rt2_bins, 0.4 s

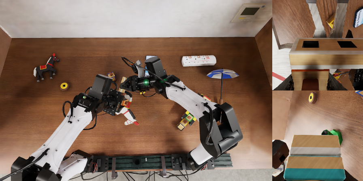R 332 69 164, 8 87 -49, 27 -50 -83, 31. L 260 73 149, 26 -51 -82, 83 -31 46, 31. Camera 14 29 860, 39 -2 -92, -2 -100 1

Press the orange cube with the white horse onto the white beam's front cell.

0 129 128 128 128 127 128 255 128 127 128 128 128 128 255
